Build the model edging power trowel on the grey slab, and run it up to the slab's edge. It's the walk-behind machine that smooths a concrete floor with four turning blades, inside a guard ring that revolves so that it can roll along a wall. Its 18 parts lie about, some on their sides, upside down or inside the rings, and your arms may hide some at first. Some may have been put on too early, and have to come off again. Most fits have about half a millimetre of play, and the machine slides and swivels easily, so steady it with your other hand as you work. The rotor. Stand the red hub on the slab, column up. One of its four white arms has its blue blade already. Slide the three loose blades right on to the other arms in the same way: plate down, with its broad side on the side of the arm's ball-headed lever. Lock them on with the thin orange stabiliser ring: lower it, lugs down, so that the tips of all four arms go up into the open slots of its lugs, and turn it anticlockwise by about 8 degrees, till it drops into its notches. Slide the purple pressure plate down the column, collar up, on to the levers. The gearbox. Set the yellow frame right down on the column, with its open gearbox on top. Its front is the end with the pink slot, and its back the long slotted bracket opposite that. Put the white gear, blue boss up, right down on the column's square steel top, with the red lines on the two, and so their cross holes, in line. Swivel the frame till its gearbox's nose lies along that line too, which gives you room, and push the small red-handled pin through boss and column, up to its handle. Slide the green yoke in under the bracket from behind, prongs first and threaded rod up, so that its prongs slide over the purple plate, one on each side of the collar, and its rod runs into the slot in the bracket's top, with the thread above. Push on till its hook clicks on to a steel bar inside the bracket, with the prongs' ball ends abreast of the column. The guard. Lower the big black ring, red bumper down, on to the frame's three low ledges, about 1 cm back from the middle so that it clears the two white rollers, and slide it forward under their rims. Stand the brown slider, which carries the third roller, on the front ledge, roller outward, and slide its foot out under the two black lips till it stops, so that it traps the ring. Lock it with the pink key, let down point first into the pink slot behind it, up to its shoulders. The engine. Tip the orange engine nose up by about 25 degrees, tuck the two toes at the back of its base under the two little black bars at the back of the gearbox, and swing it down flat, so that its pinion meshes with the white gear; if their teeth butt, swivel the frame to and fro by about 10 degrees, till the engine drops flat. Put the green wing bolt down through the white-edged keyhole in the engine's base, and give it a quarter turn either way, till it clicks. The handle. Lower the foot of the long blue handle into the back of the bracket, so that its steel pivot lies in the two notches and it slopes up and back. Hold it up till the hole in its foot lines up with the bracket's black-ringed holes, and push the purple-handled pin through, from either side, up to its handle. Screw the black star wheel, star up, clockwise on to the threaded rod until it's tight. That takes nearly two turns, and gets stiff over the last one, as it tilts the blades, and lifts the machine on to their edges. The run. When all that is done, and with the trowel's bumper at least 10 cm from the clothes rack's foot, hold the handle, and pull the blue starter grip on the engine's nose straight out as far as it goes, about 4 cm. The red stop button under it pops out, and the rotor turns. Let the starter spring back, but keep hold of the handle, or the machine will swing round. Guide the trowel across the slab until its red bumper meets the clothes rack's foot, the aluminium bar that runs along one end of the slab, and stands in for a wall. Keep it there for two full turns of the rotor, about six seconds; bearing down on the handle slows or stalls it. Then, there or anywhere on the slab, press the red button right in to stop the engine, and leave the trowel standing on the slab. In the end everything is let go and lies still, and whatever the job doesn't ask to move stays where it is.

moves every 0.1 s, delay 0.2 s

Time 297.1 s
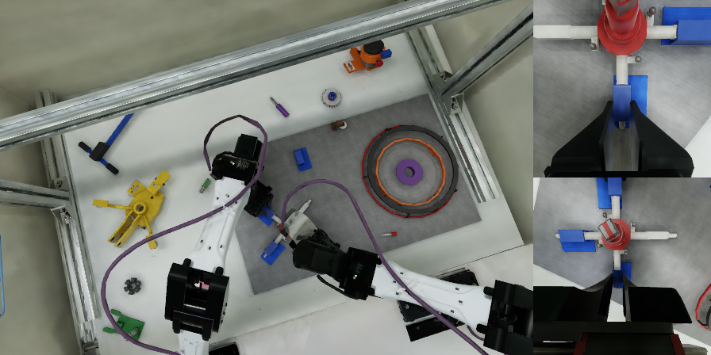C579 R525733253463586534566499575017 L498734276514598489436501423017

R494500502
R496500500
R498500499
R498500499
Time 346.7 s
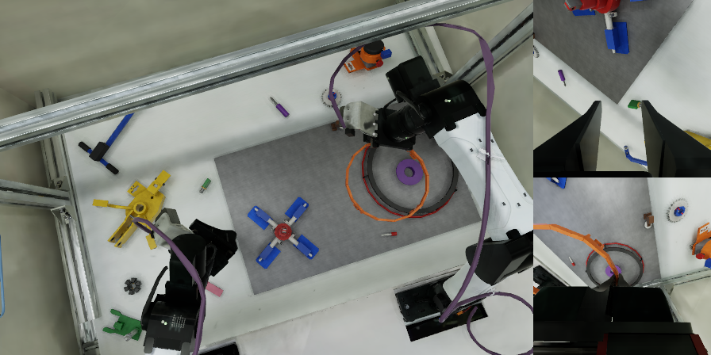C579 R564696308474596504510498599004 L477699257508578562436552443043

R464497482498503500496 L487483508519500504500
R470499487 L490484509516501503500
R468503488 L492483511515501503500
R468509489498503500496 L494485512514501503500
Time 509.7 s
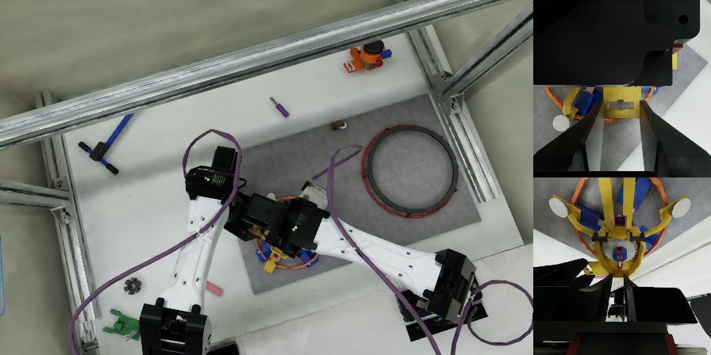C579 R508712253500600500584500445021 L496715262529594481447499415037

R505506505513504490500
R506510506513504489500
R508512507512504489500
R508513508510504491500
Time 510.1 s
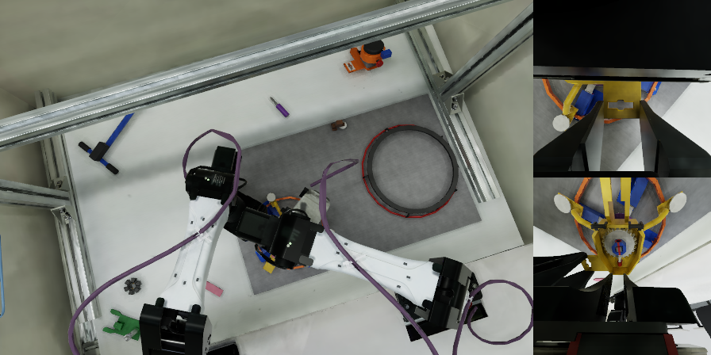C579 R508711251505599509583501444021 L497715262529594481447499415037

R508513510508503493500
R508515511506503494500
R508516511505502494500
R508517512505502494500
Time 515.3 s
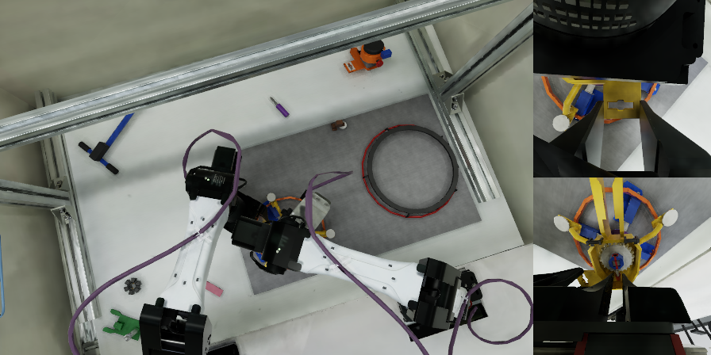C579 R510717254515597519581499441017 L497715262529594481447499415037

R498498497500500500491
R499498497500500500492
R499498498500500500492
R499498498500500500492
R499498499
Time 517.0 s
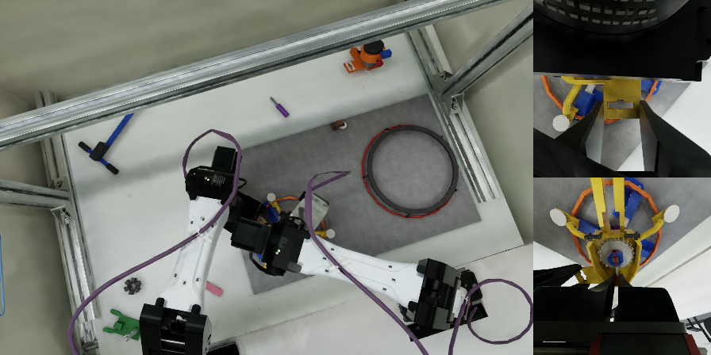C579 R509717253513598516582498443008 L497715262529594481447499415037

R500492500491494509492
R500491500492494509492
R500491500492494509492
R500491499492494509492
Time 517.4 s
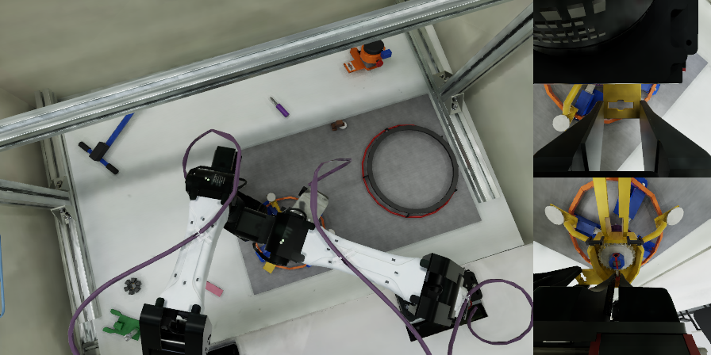C579 R510717253510599509584497446009 L497715262529594481447499415037

R500491499494495509492
R500491500495496508492
R500491500497497507492
R500491500498498506492
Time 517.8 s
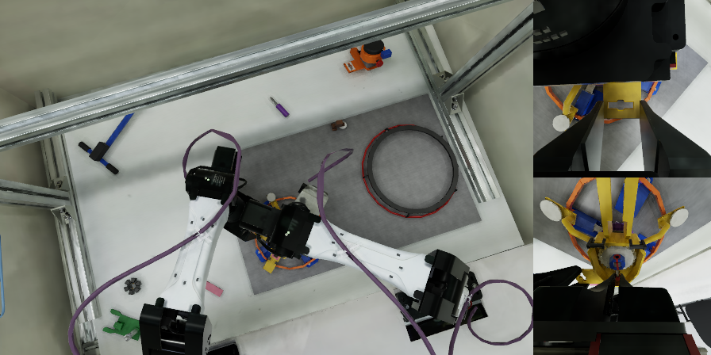C579 R510717253505600503586497450009 L497715262529594481447499415037

R500491500498498505492
R500492500499499505492
R499492501499499504492
R499493501500500504492
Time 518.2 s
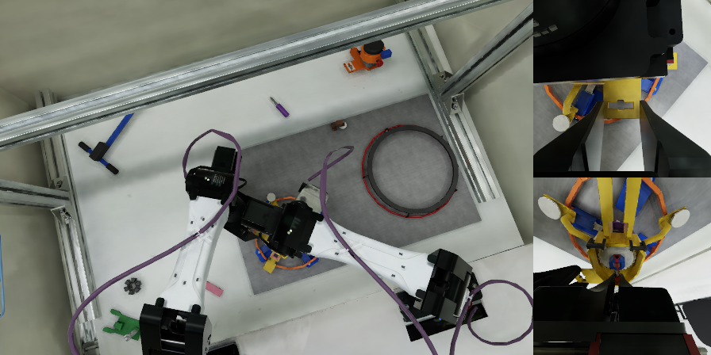C579 R510717253503600501587498451009 L497715262529594481447499415037

R498494501
R498498500
hold
hold
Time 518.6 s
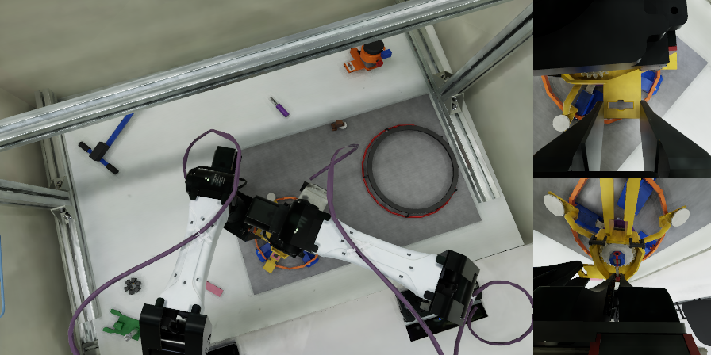C579 R510714253499600501588501452009 L497715262529594481447499415037

R501502500
R501502500
R501502500
R501502500
R501502500
R501502500
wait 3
R500501499
R500501499499499499492
R499501497
R499501496
R499502496
R499503496498499499492
R500504497
R500504497
R500504497
R500504497
R500504497
R500504498
R500504498
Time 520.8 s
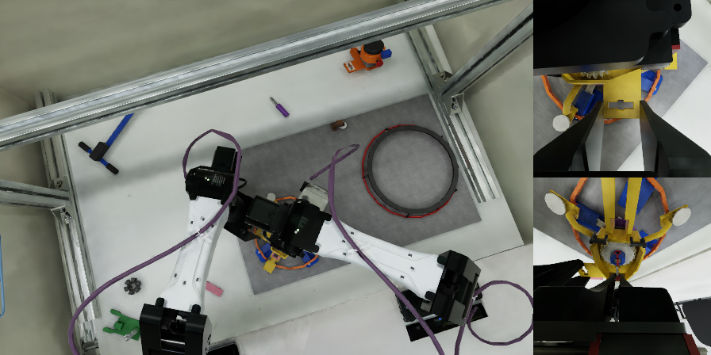C579 R510714253499600500588501452009 L497715262529594481447499415037

R500504499
R500504499
hold
hold
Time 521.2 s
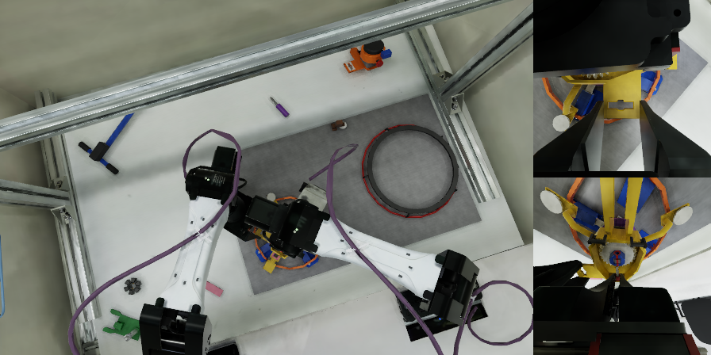C579 R510715252499600499588500452009 L497715262529594481447499415037

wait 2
R501499500
R501499501
R501499502
R502499503
R503499504
R503499505
R504499506
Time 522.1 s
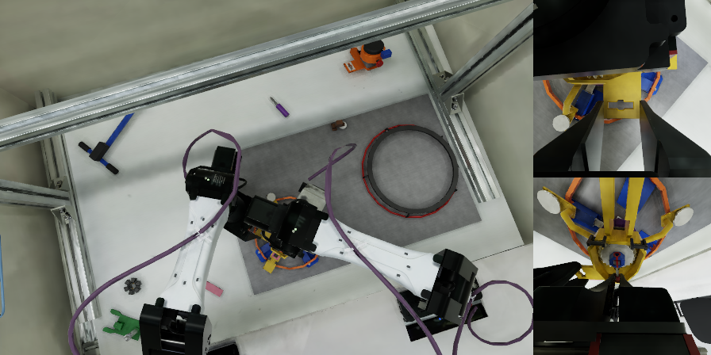C579 R510716252500600499588500453009 L497715262529594481447499415037

R505500507
R504500508
R504499507
R504499507
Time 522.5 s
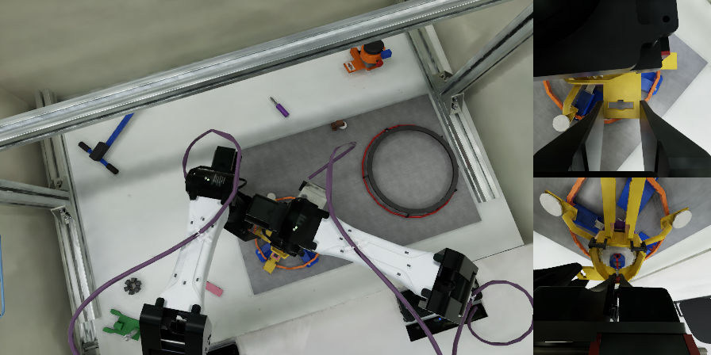C579 R510716253500600499588500453009 L497715262529594481447499415037

R504499507
R505499508
R505499509
R505499509
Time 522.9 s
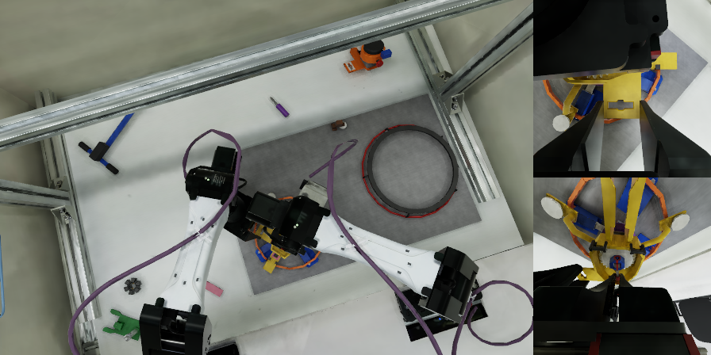C579 R511716254500600498589499453009 L497715262529594481447499415037

R504499509
R503499508
R503499507
R503499507
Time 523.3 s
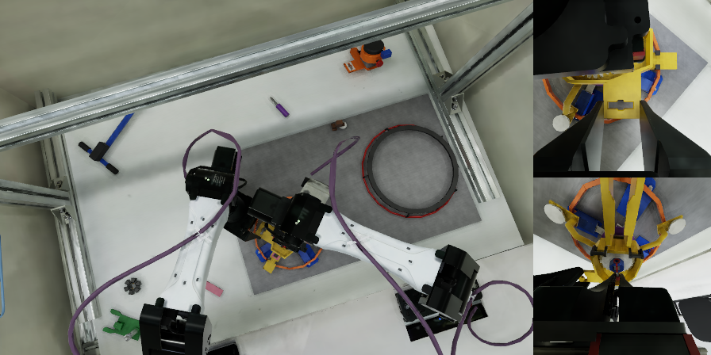C579 R511716255500600498588499453009 L497715262529594481447499415037

R503499507
R503499507
R503499507
R502499506
R501499503
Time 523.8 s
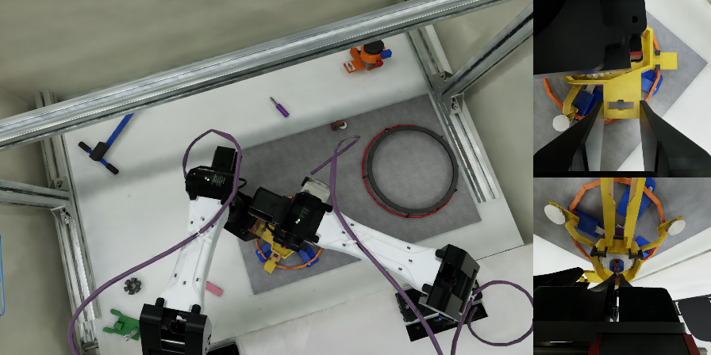C579 R512716255500600498588499453009 L497715262529594481447499415037

hold
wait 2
R499499500501499501514
R499499500501500501507
R499499500501500501506
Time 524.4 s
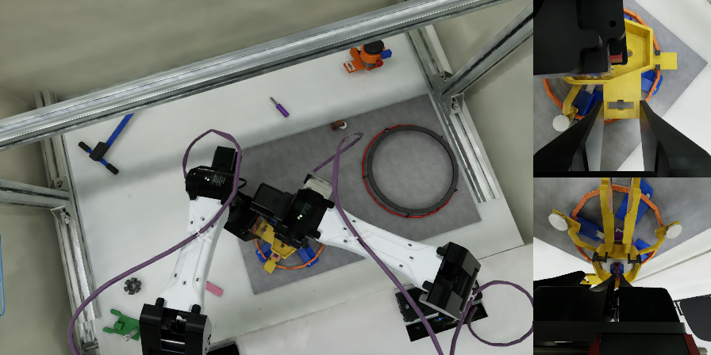C579 R512716257500600498588499452009 L497715262529594481447499415037

R501498499
hold
hold
hold
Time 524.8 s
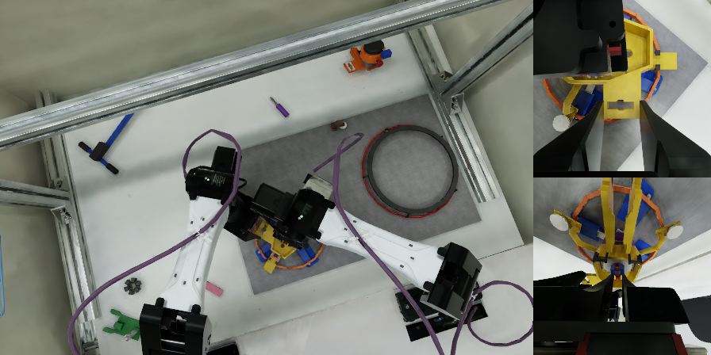C579 R512716257500600498588500452016 L497715262529594481447499415037

R499498499
R499498497
R498498495
R497497494
R496497492
R495497491
R496497493
R497497495
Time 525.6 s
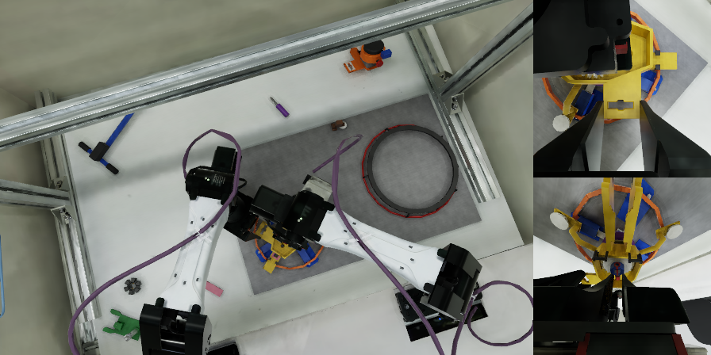C579 R512716256500600500588500453015 L497715262529594481447499415037

R498497497
R498497497
R498497497
R498497497
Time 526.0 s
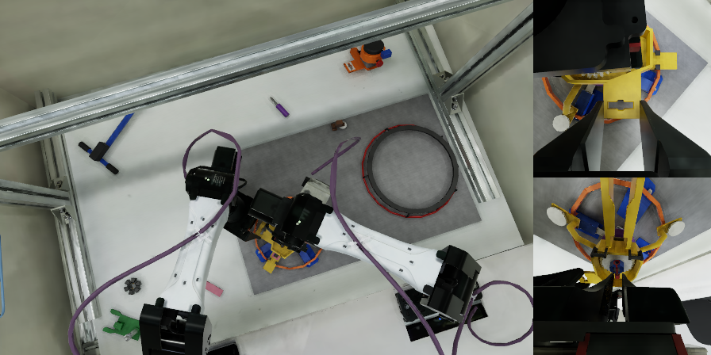C579 R512716255500600500588500453015 L497715262529594481447499415037

R498497497
R498497497
R498497498
R499497498
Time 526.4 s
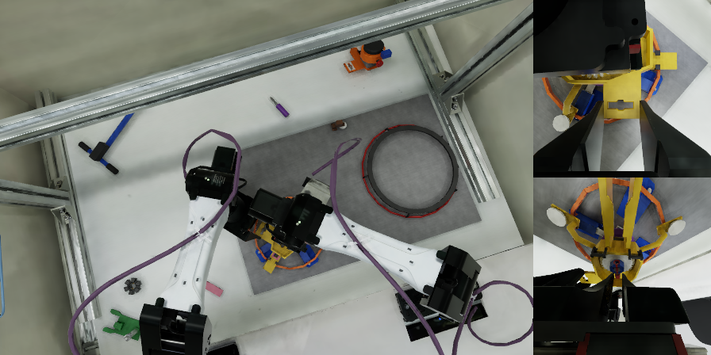C579 R511716255500600500588500452015 L497715262529594481447499415037

R499497499
R499497499
R498497500
R498498501
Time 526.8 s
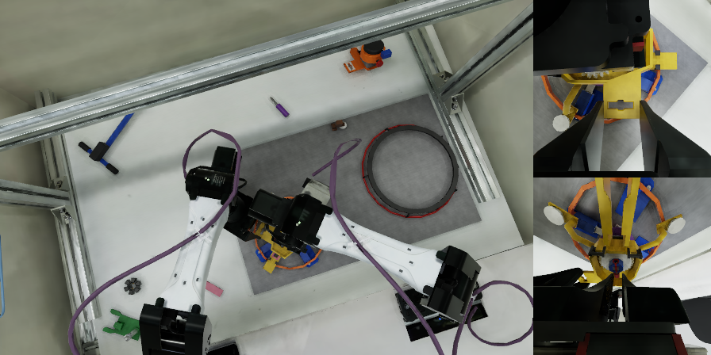C579 R512716255500600499588499452015 L497715262529594481447499415037

R498498501
hold
hold
hold
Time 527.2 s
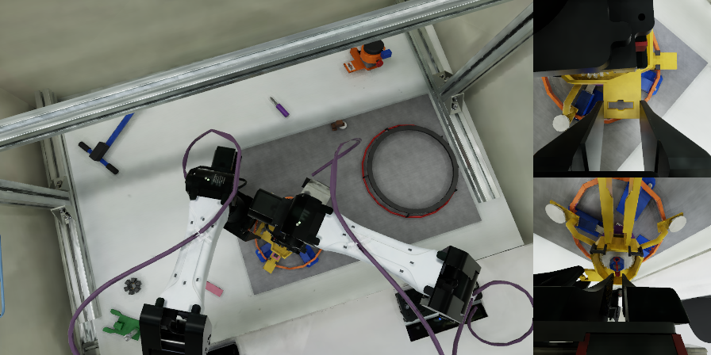C579 R511715255500600499588500452015 L497715262529594481447499415037

R500500500501499500485
R500500500500499500484
R500500500500499500491
R500500500500499500492
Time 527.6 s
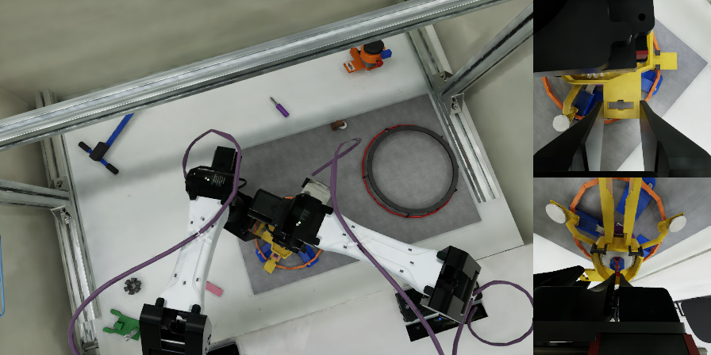C579 R511715255499600499588500452009 L497715262529594481447499415037

R500501500500499500492
R500500500500499500492
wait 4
R501501501
R501501503
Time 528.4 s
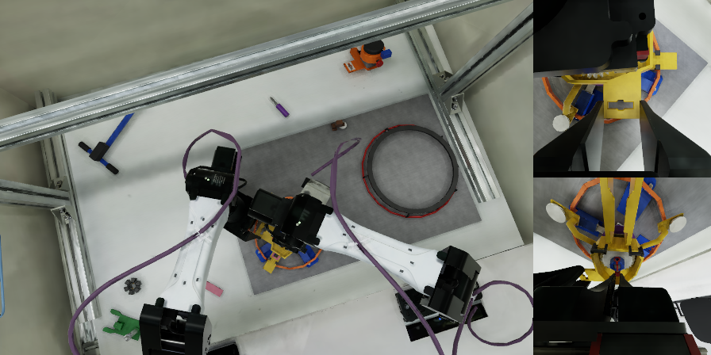C579 R511715255499600499588500452008 L497715262529594481447499415037

R502500504500501500492
R502500505
R502500506
R503500507
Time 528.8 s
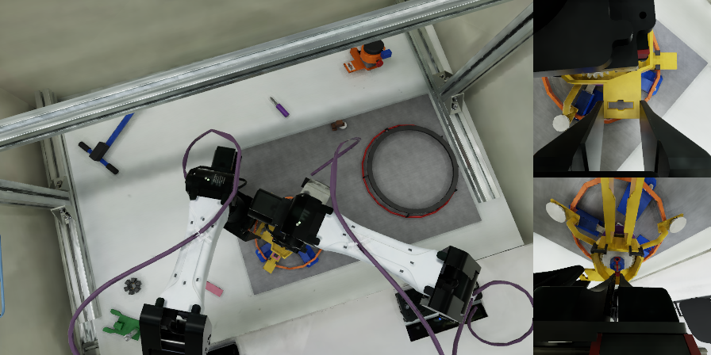C579 R511715255499600499588500453008 L497715262529594481447499415037

R504500508
R505501510
R505501510
R505501511
R505501511
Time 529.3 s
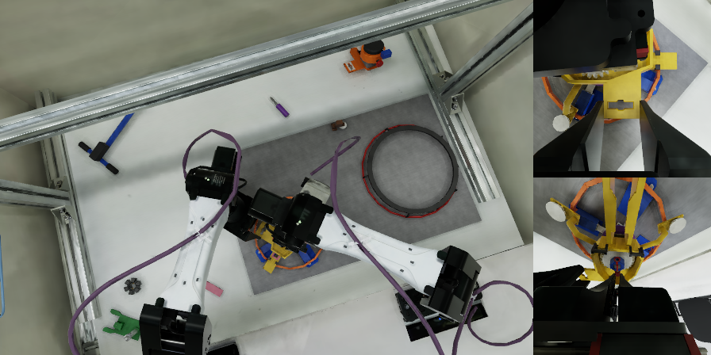C579 R511715255499600498589500454008 L497715262529594481447499415037

R504501509
R504501509
R504501509502503499492
R504501509502503499492
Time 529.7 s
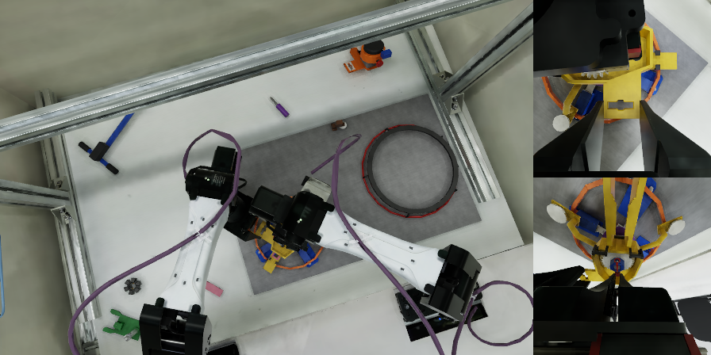C579 R512715255499600498589500454008 L497715262529594481447499415037

R504501508502502499492
R503501507
R502501505
R501501503
R501501502
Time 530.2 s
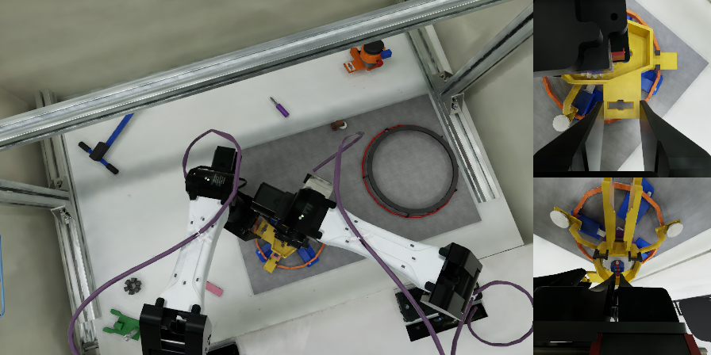C579 R512715257499600498588500453008 L497715262529594482447500415037

R501501502
R501501502
R501501502
R501501502
R501501502
hold
R500500500500500500492
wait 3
R500500500500500500514
R500500500500500500509
R500500500500500500508
R498499496
R497499495497500502500
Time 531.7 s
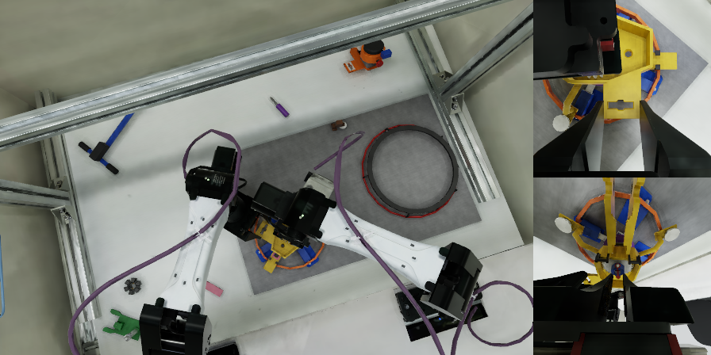C579 R513715258501600501588500453018 L497715262529594481447499415037

R497499495497500502500
R497499495497500502500
R497499495497500502500
R497499495
R497497495
R497495495
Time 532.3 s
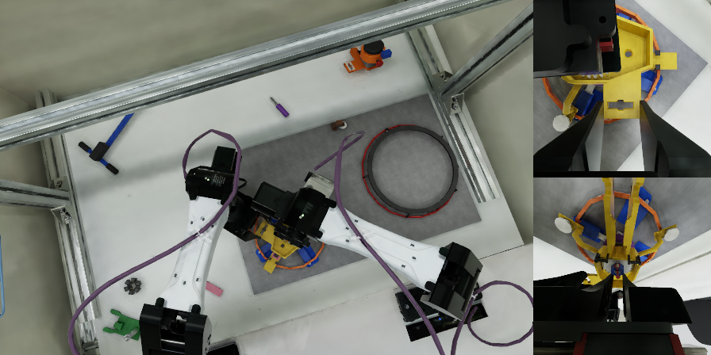C579 R513715258500600500588500453017 L497715262529594481447499415037

R498489495 L500500500501500500527
R498482494500499500500 L500500500501500500527
R498475494 L500500500500500500527
R499472493 L500500502
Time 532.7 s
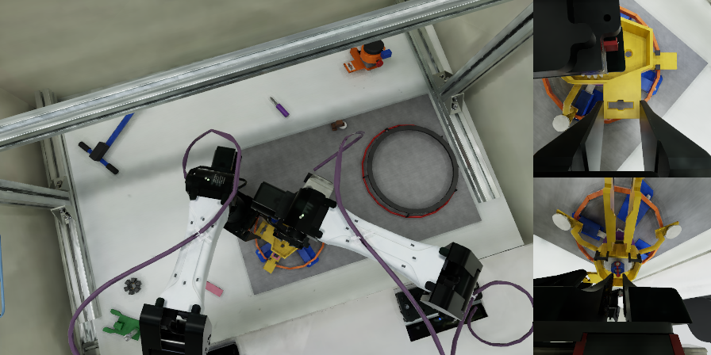C579 R512714257499600498588500453017 L497715262529594481447499415048

R502479493 L499496504
R505486493499500497500 L497492505
R506494492498500496500 L495483507
R505498493498500496500 L494474509503499500500
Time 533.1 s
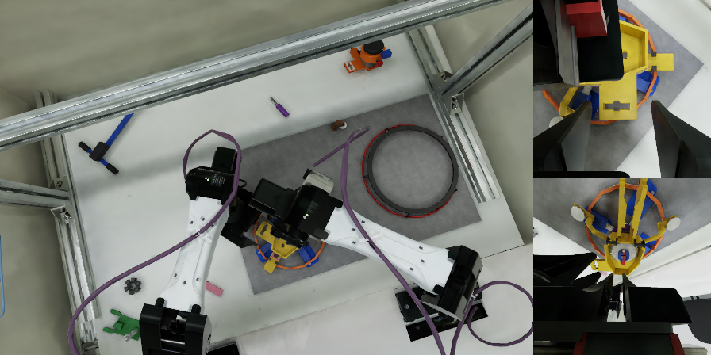C579 R510707258496600500588503453017 L496715261529594479446498416063

R503498494 L493472509503499500500
R501499494 L492476506
R501500495 L485485500502501501500
R500500495 L479491496504503502500
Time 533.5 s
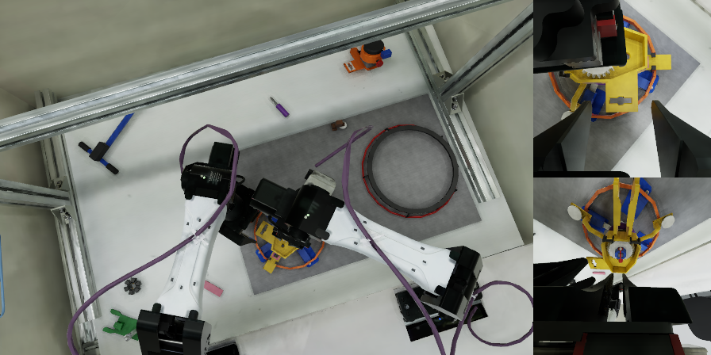C579 R512706257498600499588502452017 L496709263529594481446500416063

R500500495 L468497490506505503500
R500502496 L459500485508507505500
R500504497 L459502486510508506500
R500505499 L458505489512510507500
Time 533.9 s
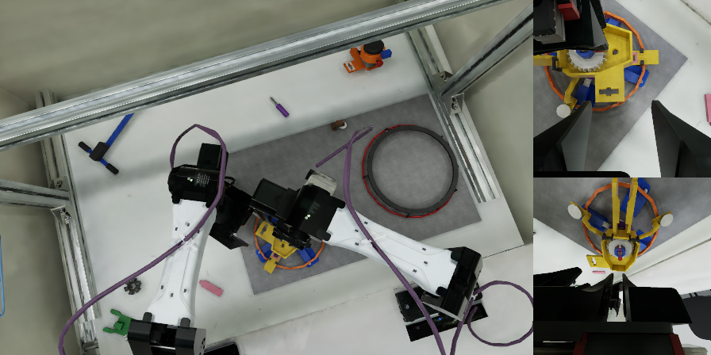C579 R512704257498600499588501452017 L490706260528594481444500417063

R500504500 L458509489512511508500
R500505501 L456511488511511508500
R500504501 L455512487511511509475
R500504501 L455512486511511509475
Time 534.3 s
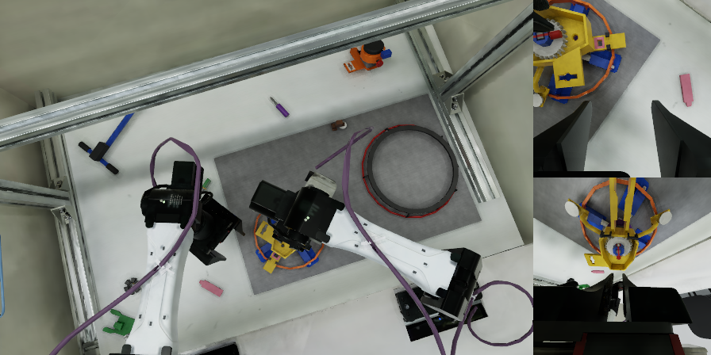C579 R512704256499600498588500452017 L479705252524596485438503422063

R500504501 L457512487511511509482
R500502501 L458513486510510510500
R500501500 L457515485509509510500
L460515486508508510500
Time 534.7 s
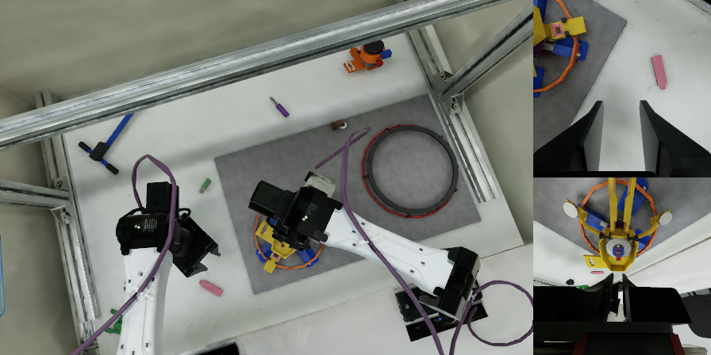C579 R512705256500600498588499452017 L467708244518598490431505427039

L459516486507507510500
L458517486507506510500
L460517487506505510500
L458517487506503510500
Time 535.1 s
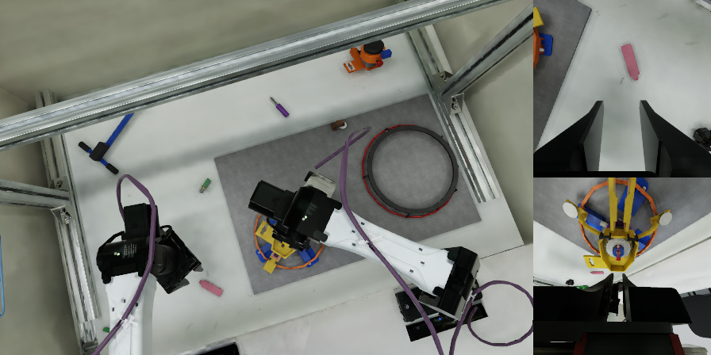C579 R512705256500600498588499452017 L457711236512599494427505432039

L456517488505501510500
L458517490505500509500
L456517490504497508500
L455518491504495508500
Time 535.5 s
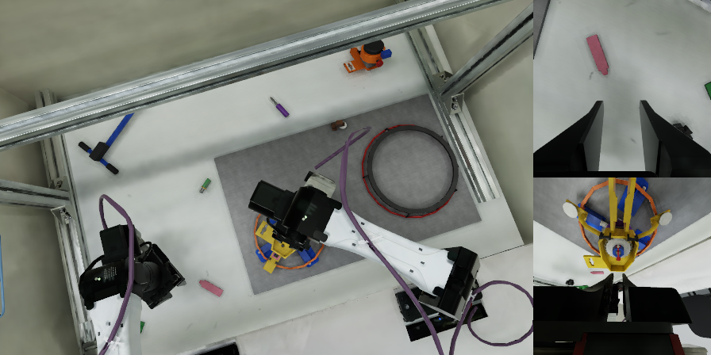C579 R512705256500600498588499452017 L446715229507600497427503432039

L456517492504493507500
L454516489504491507500
L454515488504489507500
L456514488503489507500
